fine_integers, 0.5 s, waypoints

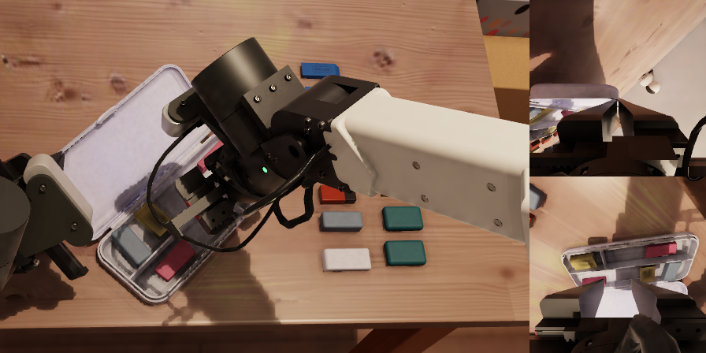R 288 -61 61, 25 23 -94, -63 78 2, 36. L 311 98 74, 84 -28 -46, 53 57 63, 2. Camera -22 4 696, 45 -16 -88, -6 -99 15
28757,-6102,6067,-9358,26538,1879,3623,31142,9795,7380,10821,17476,2876,213

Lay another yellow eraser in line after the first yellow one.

27393,-453,4370,-10699,25334,2239,3630,31152,9792,7387,10821,17461,2873,0
